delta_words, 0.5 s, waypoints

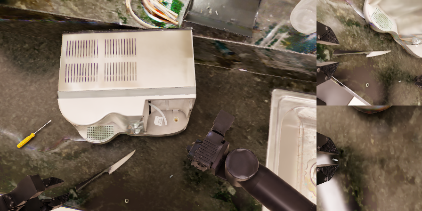R 130 1120 158, -1 100 0, 85 1 -52, 19. L -279 1025 62, 47 83 28, 52 -1 -85, 34. Camera 1138, 0 96 30, 100 0 0

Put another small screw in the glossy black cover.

R right 3 down 7 tipright 1 close 2 L right 0 open 1
